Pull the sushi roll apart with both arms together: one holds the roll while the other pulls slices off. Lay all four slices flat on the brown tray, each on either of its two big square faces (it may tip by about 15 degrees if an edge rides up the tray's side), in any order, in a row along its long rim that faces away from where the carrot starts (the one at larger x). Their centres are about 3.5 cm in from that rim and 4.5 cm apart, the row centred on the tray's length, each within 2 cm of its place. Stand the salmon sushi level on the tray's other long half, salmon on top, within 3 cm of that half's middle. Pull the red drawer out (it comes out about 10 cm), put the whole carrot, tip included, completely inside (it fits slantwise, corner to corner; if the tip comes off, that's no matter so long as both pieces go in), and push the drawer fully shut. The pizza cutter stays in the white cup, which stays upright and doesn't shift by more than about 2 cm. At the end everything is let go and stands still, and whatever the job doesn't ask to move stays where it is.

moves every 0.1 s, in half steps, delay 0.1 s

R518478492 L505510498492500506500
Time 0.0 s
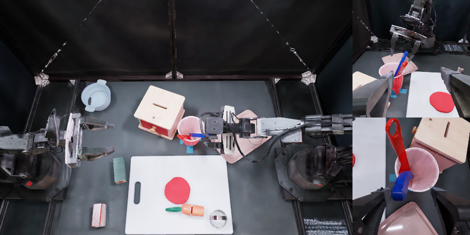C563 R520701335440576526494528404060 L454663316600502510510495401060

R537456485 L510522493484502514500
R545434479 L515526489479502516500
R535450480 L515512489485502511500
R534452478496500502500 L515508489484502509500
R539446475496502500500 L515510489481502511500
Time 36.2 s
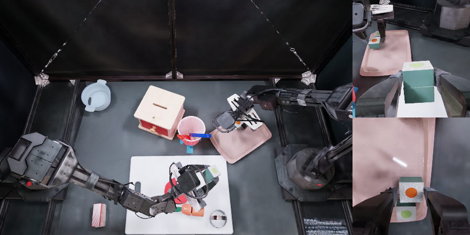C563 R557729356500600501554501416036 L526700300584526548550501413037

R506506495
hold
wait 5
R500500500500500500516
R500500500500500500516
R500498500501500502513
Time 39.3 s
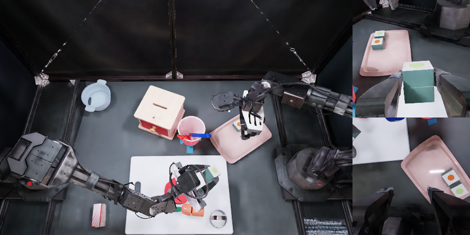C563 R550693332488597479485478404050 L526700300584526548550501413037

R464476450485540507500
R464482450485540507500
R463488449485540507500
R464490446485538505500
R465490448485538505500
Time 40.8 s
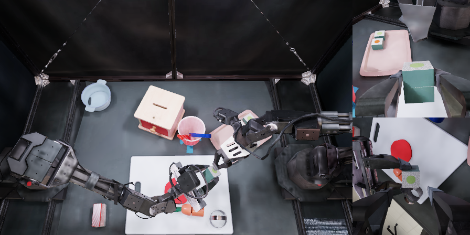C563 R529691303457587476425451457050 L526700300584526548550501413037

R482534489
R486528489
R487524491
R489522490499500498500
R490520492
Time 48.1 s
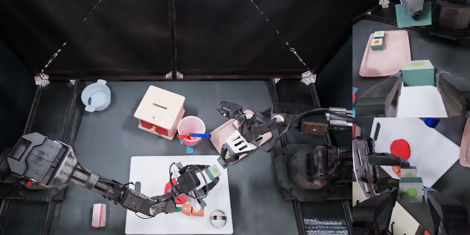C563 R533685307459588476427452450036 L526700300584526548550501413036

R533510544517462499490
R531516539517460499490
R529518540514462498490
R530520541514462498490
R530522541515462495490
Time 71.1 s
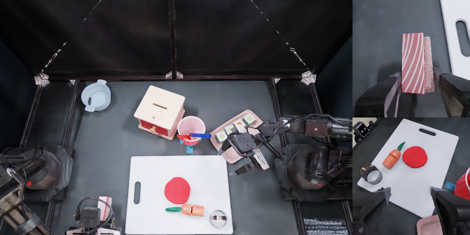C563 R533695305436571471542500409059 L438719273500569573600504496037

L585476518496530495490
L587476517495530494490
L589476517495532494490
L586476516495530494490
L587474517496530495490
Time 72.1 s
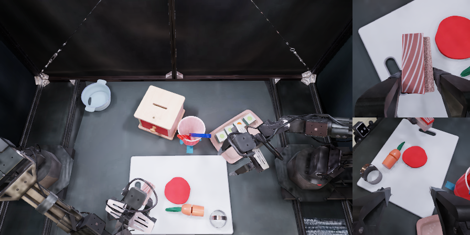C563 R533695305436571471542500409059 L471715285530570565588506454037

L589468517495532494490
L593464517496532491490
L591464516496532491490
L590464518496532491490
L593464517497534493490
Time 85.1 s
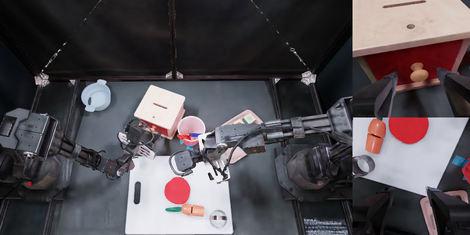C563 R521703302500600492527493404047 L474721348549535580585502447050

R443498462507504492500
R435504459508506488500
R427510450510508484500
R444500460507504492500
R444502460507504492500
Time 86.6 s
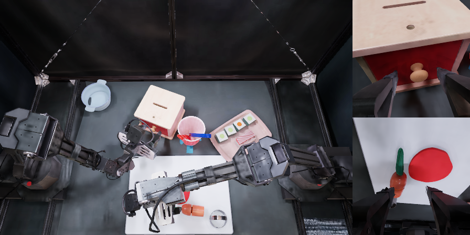C563 R496716281538592505513500401047 L475721348549535580585502447050

R473482479500502504500
R474482481502502504500
R476480480
R479478483501502506500
R483476486500500509500
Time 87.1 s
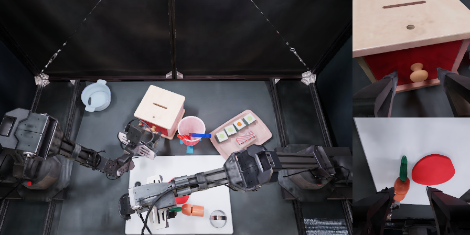C563 R493717279541591506512501401047 L475721348549535580585502447050

R485474491500500509500
R485474491499500512500
R485474491499500512500
R488474492499500512500
R489474494500500509500
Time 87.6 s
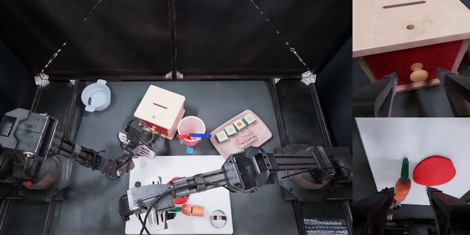C563 R493718278541591506512501401047 L475721348549535580585502447050

R491476495499500507500
R494480496
R497488499
R497490499
hold
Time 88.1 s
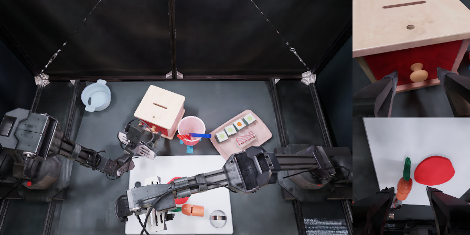C563 R491715277538592505512501401047 L475721348549535580585502447050

hold
hold
R511530499 L500500500500500500460
R519558498 L500502500500500500460
R517552499 L500502500500500500464
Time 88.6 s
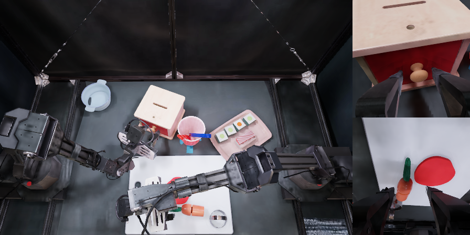C563 R492717277538593505512501401047 L475721348549535580585502447030

R521556497 L488502473500500500478
R526560499 L477500445500500500478
R522556499 L475502441500500500478
R515532500 L471502436
R509514500 L472500438
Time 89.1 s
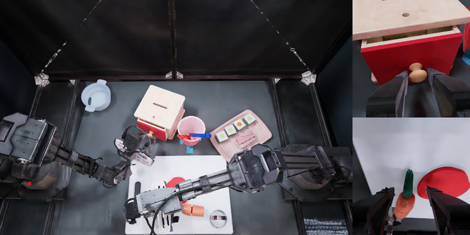C563 R495728277537593505512501401047 L472721341549534580585501448023

R508506503 L472500438
R507504501 L479500459
R507504501 L482500466
R505504502 L485500467
R505504502 L483500468
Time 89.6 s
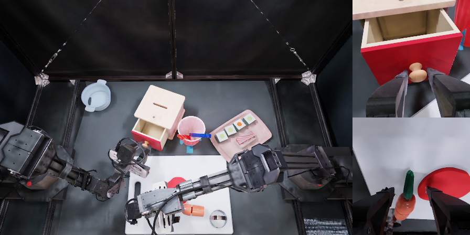C563 R496729277537593505512501401047 L468721332549534580585501448023

R503504503 L485500472
L487500477
L488500479
L489500481
L489500481
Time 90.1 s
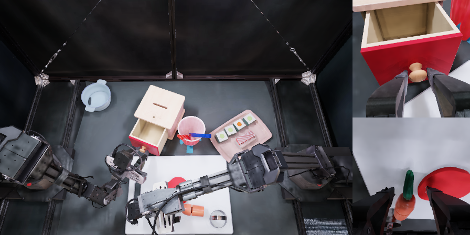C563 R496730277538592505512501401047 L466721327549534580585501448023

L491500480
L492500486
L494500492
L496500495
L496500495
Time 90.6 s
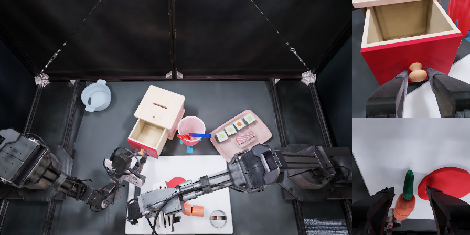C563 R496730277538592505512501401047 L465721325549534580585501448023

hold
hold
hold
hold
hold
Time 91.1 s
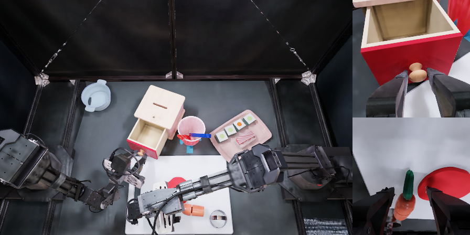C563 R496730277538592505512501401047 L465721324549534580585501447023

hold
R499500498500500500460
R499500498500500500460
R500500500500500500468
R500500500500500500487
R500500500500500500490
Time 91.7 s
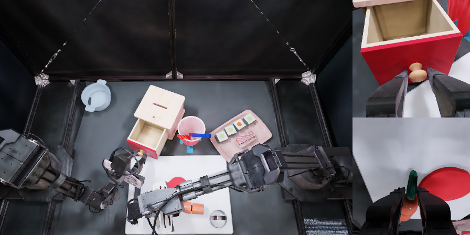C563 R496730277538592505512501401011 L465721324549534580585501447023

R500500500500500500490
R500500500500500500490
R499454503
R499410503
R490378516502496510491
R484374532503494516491
R477380550504490523491
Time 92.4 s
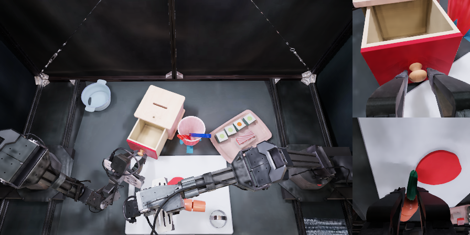C563 R496716278537593507513502401011 L465721324549534580585501447023

R471386566504488527491
R470388573504488529491
R468388574504490529491
R469390571504488529491
R468390574505488531491
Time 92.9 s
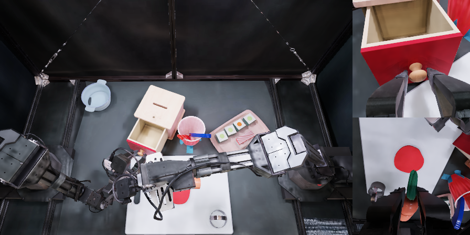C563 R491691291518598512522508403011 L465721324549534580585501447023

R463398578506486532491
R458404585507486534491
R454428582507488534491
R454448578506488532491
R455462571504490529491
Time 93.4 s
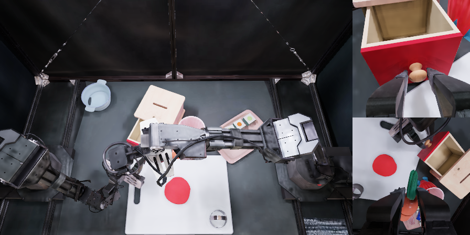C563 R483672308493598516530517406011 L465721324549534580585501447023

R457480570504488527491
R454494572506488528491
R454502567505488526491
R452522559504490523491
R450538554503492521491
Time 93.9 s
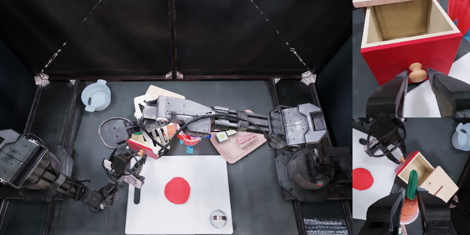C563 R473668323472594518534528410011 L465721324549534580585501447023

R449548552502492519491
R455560536501494513491
R462578522501498506491
R463594510
R474576505
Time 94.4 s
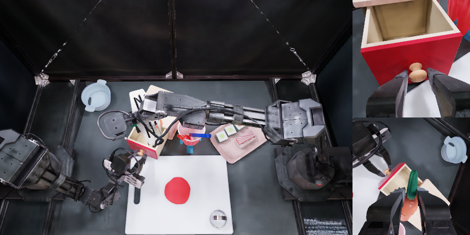C563 R464677331460590518534533412011 L465721324549534580585501447023

R481582506
R481590511
R482600513
R486580513
R497568517
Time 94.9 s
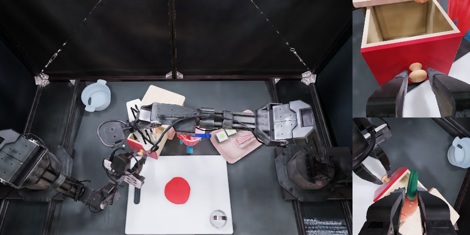C563 R460691332460590518536534413011 L465721324549534580585501447023

R504564518
R506564519
R506556517
R504548514
R504544514
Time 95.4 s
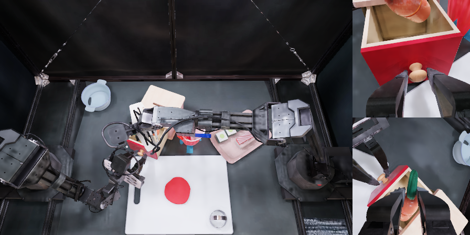C563 R461699335460590518535533413011 L465721324549534580585501447023

R503542512
R503540512
R503540512
R504540509
R504534509
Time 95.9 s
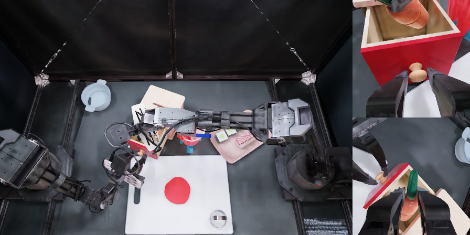C563 R462702336460590518535533413011 L465721324549534580585501447023

R502530508
R501526506
R500524504
R500524504
R500524504
R500520504
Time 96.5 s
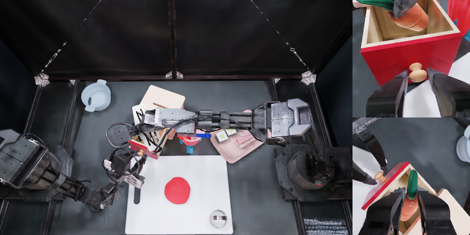C563 R462704336460590518535533412011 L465721324549534580585501447023

R501512502
R501508502
hold
hold
hold
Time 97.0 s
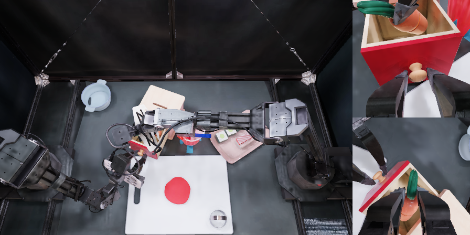C563 R462706337461590518535533412011 L465721324549534580585501447023

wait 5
R509514505
R516524510
R517524514
R513514514
R509504509
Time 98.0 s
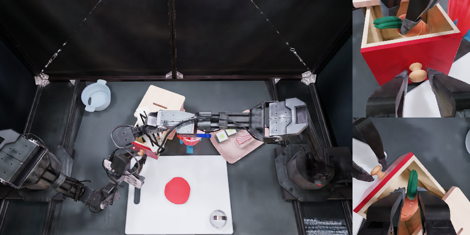C563 R465713339463591518535532412011 L465721324549534580585501447023

R507498506
R507494506
R507496506
R508500507
R509504511
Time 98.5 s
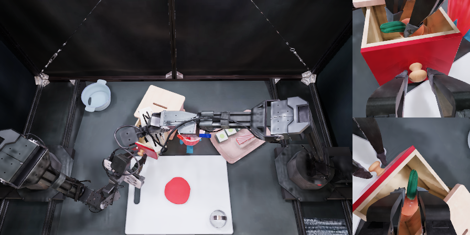C563 R466715339461590518536532412011 L465721324549534580585501447023

R509502511
R509502511
R509502511
R509502511
R509502511
R507502510
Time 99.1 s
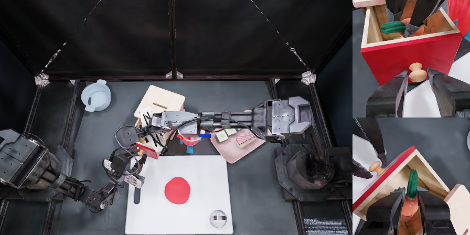C563 R466715339460590518536533413011 L465721324549534580585501447023

R507502510
R507502510
R504500509
R504500509
R503500507
R503500507
R503500507
R503500507
R503502507
R503500507
R503500507
R503500507
R503500507500500500517
R503502507500500500517
R502500504500500500512
R498498496
R497498497
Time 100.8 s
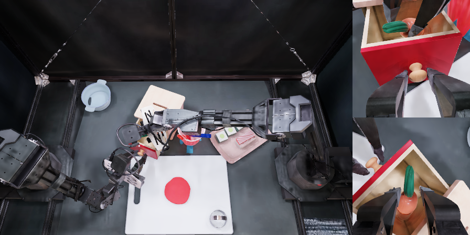C563 R467715341460590517535532412025 L465721324549534580585501447023

R498498496
R498498496
R503452497
R509410496
R507374497
R498348495502500508500
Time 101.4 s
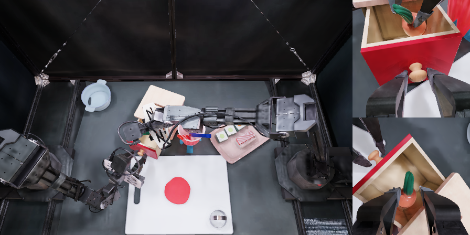C563 R471709342465592518536531412026 L465721324549534580585501447023

R494342481501498511500
R494342477501496511500
R490388474500494509500
R487434475500496509500
R483464477500496509500
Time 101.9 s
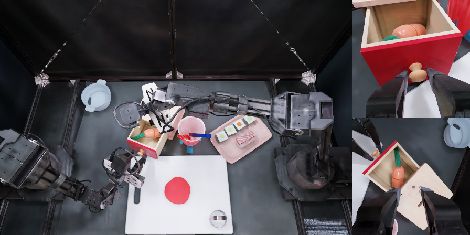C563 R473686344465592519535531412026 L465721324549534580585501447023

R483470477500496509500
R481470478500496509500
R481472478500496509500
R485478481502496508500
R490486483500496504500
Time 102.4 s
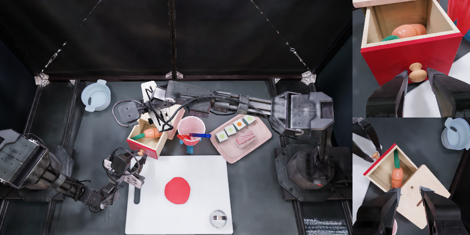C563 R472683343463591518535532412026 L465721324549534580585501447023

R494492487
R498496495
hold
hold
R524486489500500500534 L511500530
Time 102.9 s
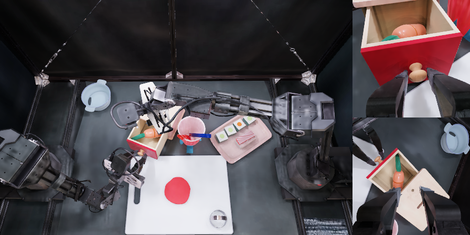C563 R471682341461590518535532412026 L465721324549534580585501447023

R549474482500500500534 L521500556
R553476480500500500520 L524500562
R557478481 L525500570
R563484480 L527500573
R556486483 L524500568
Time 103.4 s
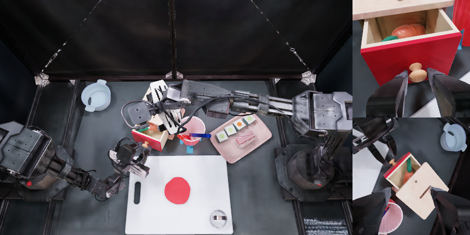C563 R480674338459589518535534413059 L469721333550534580584501446023

R552490485 L520500554
R545498488499502494500 L515502544
R542500490499502494500 L513502538
R535504491499502494500 L512502532
R529508491 L511502528
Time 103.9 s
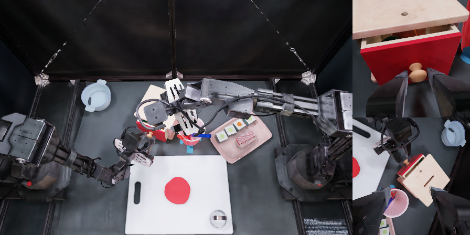C563 R490668334459589518535534413059 L472721342550535579584501446023

R523510494 L510502526
R514516498 L510502526
R509520500 L510502526
R505524502498502495500 L510504526
R503522503 L510504526
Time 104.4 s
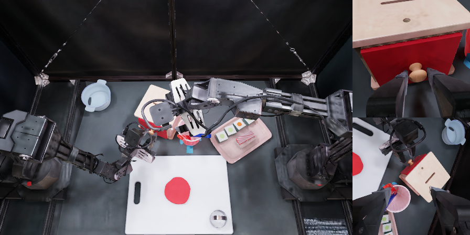C563 R493666333459589518535534413059 L474721345550535579584501446023

R503522501 L507504525
R503522503 L506502517
R503518503 L504502514
R501514502 L503504512
R499510503 L503504512
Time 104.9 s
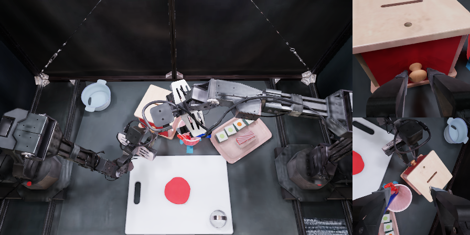C563 R493667333460590518535533413059 L474721347550535579584501446023

R499510503 L503504512
R499508503 L502502510
R499506503 L501502506
R501504502 L498504505
hold
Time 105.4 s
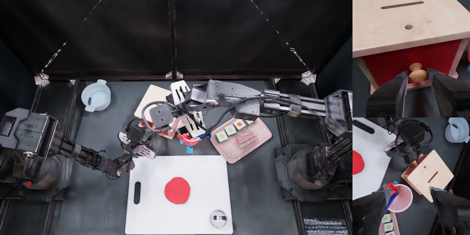C563 R493668333461590518536533412059 L475721348550534580584501446023

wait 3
L499500503500500500538
L498502501500498500538
L498502501500500500530
L502498495500502500511
L502498495
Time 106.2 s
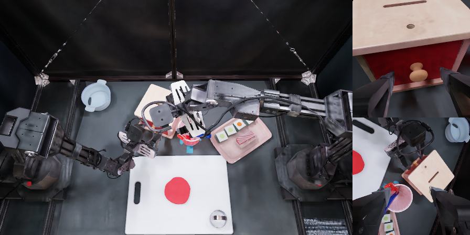C563 R493669333461590518535532412059 L475721349549535580585501447058

L502500495
L502498495
L484486474
L469472457
L462462445
L471472456
L471478465
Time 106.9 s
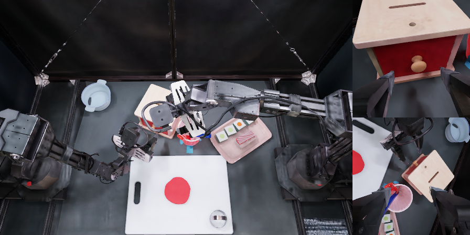C563 R493669333461590518535532412059 L471717344549534580585501447059

L471480469
L472480469
L479482472
L481488478
L483490481
